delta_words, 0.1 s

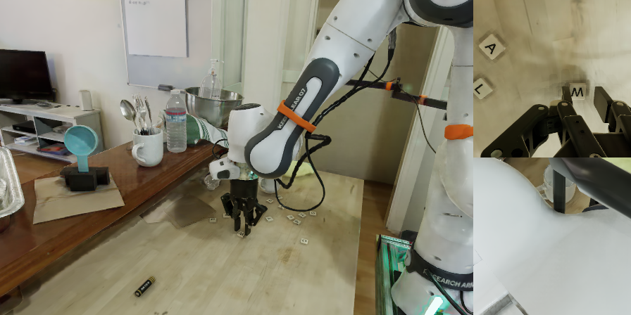R 40 494 682, 2 100 -1, 82 -2 -57, 31. Camera 518, 2 38 92, 100 -5 0

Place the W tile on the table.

R left 3 down 2 away 2 tipaway 1 tipleft 1 open 1
